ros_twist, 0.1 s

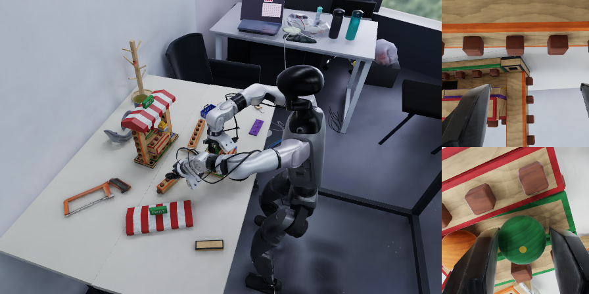R 303 51 111, 0 0 -100, 48 88 0, 30. L 436 179 75, 68 -22 -70, 30 95 0, 57. Camera 13 864 972, 23 -68 -70, -95 -31 0

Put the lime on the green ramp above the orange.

right_twist: {linear: {x: -0.002, y: 0.010, z: 0.020}, angular: {x: 0.03, y: 0.01, z: 0.01}}
right_gripper: {position: 0.019}
left_twist: {linear: {x: 0.000, y: 0.000, z: 0.000}, angular: {x: 0.00, y: 0.00, z: 0.00}}
left_gripper: {position: 0.057}
